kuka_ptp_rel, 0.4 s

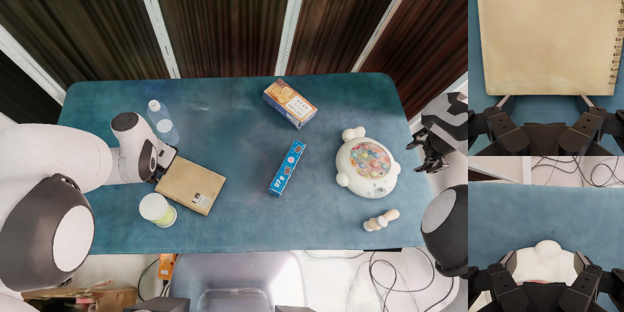R joints -23 38 -11 -94 15 127 -3, 575 -588 87, -1 12 -99, -99 -12 0, 72. L joints 0 26 3 -133 -5 158 72, 513 278 9, -1 -2 -100, -94 34 1, 80. Camera 199 -22 869, 41 4 -91, 7 -100 -2

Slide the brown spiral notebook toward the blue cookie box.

L: PTP_REL {A1 -3.37, A2 -1.01, A3 -0.20, A4 -2.02, A5 0.16, A6 1.03, A7 -3.67}
L: GRIP(79.9)
